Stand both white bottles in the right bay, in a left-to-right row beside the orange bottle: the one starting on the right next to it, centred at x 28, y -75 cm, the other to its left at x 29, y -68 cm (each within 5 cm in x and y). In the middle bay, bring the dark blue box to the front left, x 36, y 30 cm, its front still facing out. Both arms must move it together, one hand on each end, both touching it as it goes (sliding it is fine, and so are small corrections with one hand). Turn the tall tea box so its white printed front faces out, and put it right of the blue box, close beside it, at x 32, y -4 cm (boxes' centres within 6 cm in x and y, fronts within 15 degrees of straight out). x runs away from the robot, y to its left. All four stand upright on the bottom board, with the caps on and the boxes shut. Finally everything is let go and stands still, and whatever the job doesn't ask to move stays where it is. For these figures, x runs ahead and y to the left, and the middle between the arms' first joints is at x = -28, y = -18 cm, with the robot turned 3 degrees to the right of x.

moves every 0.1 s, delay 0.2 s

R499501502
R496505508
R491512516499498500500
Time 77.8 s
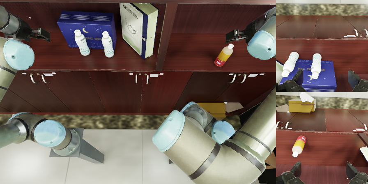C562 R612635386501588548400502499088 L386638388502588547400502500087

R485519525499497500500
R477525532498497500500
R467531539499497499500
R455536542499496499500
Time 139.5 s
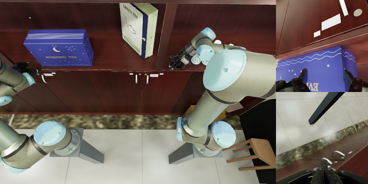C562 R552713404443582490423452543000 L331720416553545571420500560072

R504499501
hold
hold
hold
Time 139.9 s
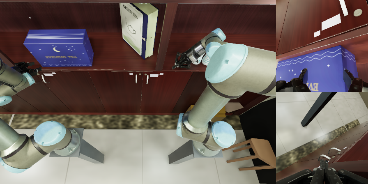C562 R558711407437577492430447548000 L331720416553545571420500560072

R500500504
R499498516499501500500
R497495535497502501500
R494493553496503501500
R490494567495504502500
R485497577494504502500
R479501583493505503500
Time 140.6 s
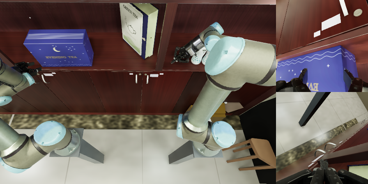C562 R556709420436576491432448551000 L331720416553545571420500560072

R473506586493505503500
R467512584493505503500
R462517579492504503500
R458521572492504502500
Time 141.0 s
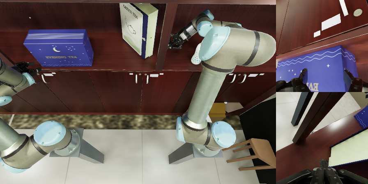C562 R548710450433573489437451560000 L331720416553545571420500560072

R457524562492504502500
R458525551493504502500
R464522539494503502500
R471518527495502502500
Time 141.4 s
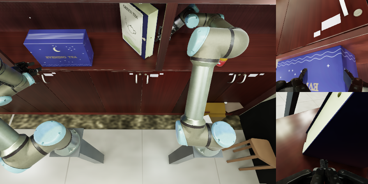C562 R531718477430570485442456568000 L331720416553545571420500560072

R482512515497501501500
R491506506
R497502502
hold
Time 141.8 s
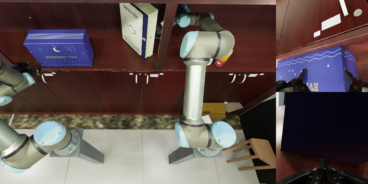C562 R523723483429568483444458571000 L331720416553545571420500560072

hold
hold
hold
hold
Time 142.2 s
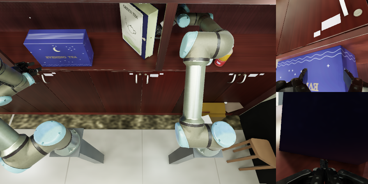C562 R523723484429568484444458571000 L331720416553545571420500560072

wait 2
L512497500498501500500
L545489497496505499500
L590480489492510497500
L627474473488515496500
L644474451485518497500
L596484460490513498500
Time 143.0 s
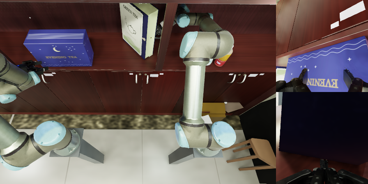C562 R523723484429568483444458571000 L351716414560548564425506566072

L590490446490513499500
L586497431488514500500
L603499405485518501500
L570505418489514502500
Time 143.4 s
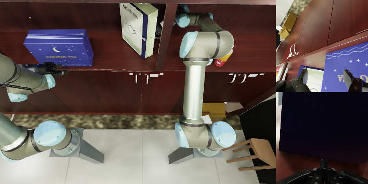C562 R523723484429568483444458571000 L390710398571554545438518576072

L541506444493508501500
L517504474497504501500
L504501493
hold
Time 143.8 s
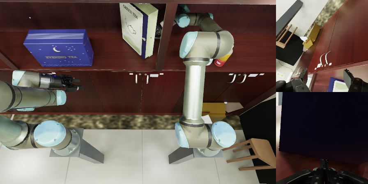C562 R523723484429568483444458571000 L416711372576560525450528582072

hold
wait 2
L501502504
L504505516500500504500
L510510534501499508500
